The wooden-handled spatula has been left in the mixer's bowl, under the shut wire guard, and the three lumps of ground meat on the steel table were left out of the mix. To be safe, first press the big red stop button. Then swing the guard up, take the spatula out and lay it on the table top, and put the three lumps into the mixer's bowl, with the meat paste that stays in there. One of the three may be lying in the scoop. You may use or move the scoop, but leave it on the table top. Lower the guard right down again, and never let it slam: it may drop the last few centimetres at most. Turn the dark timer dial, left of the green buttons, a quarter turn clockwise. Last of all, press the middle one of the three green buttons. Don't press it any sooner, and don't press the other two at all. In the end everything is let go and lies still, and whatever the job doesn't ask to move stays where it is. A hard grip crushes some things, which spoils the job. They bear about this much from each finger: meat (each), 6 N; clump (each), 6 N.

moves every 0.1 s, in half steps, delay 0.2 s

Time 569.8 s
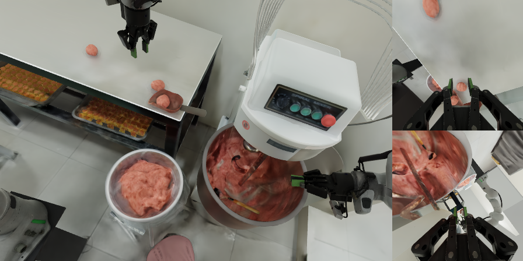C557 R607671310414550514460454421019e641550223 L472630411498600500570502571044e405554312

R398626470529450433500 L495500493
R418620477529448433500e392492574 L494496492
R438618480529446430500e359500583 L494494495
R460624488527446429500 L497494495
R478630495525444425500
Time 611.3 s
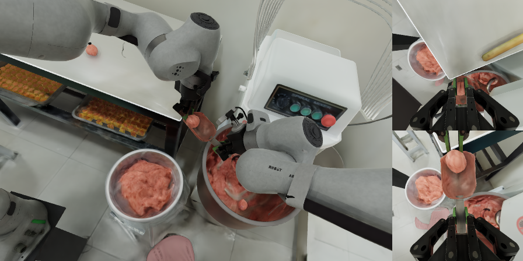C557 R546663339463587534568500574024e614547232 L518653362500600501568499573022e417555305

L513502503
L512502505
L512502505
L509502502
hold
hold
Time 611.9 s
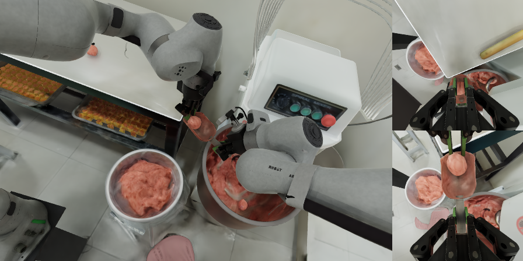C557 R547663339463587534568500573024e614547232 L520653363501600501568499573022e418555306

L493498499
L493496499
L494496498
L494498498
L497498497
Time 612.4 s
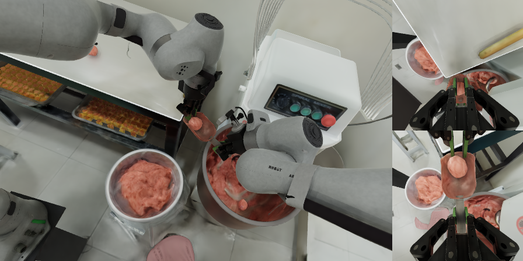C557 R547663339463587534568500573024e614547232 L520653363500600500568500574022e418556307

L496498499
L496498499
L496498499
L494478501
L492458504
R515502489 L470444524
R528504476498502496490 L449438543
R552518455491506485490 L422442570
R571528439485510477490 L403450586
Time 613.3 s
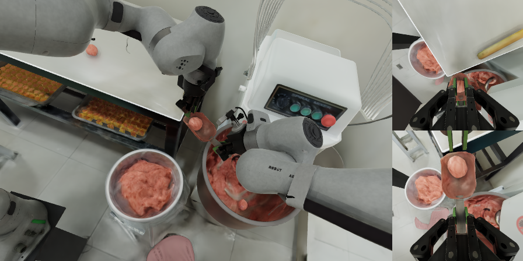C557 R548664339464587534568500573024e614547231 L518647366499600500567500574022e416555306

R585542425478512467490 L390456593
R593552421475514461490 L387464591
R598560425479512457490 L383470580494500495500
R601566428483510455490 L382476571494498495500
R599578434487502459490 L377480565494496492500
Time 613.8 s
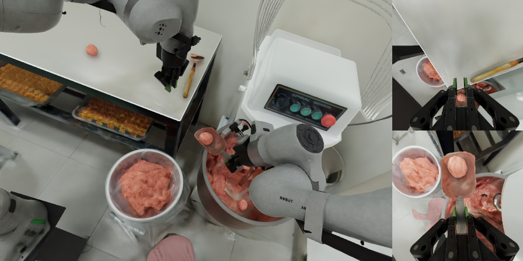C557 R562673327485596525573494568024e616546227 L497638386497600503567500575022e410553306

R598586438489496463490 L375482560494496492500
R589598449492490472490 L374484559494496492500
R581610458491484480490 L375484560494496492500
R563626474488480493490 L378484560495496491500
R548640483484478500490 L381484563495496491500
